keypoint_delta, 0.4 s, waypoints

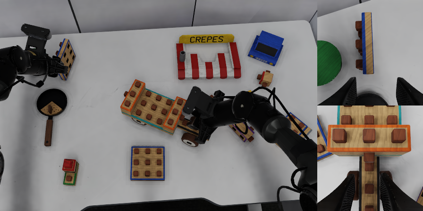R 93 826 321, -46 86 21, 42 0 91, 27. L -296 807 481, 13 87 48, 96 0 -26, 43. Camera 940, 0 92 40, 100 0 0

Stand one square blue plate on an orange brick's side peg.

R500500500502500504498500496 L492513513492500505500499499
